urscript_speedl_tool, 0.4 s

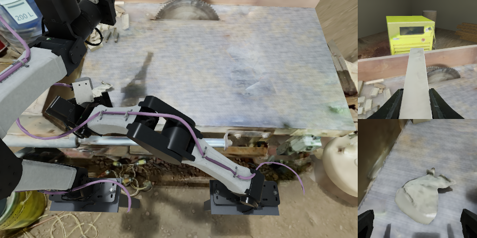R -306 651 382, -19 54 82, 97 -1 23, 85. L -184 361 533, 28 11 95, 96 0 -29, 23. Camera 726, 0 91 41, 100 0 0

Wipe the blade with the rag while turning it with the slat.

speedl(in_tool([-0.028, -0.012, 0.054, -0.12, 0.06, 0.05]), a=5) # right
rq_move(11) # right
speedl(in_tool([0.000, 0.000, 0.000, 0.00, 0.00, 0.00]), a=5) # left
rq_move(255) # left
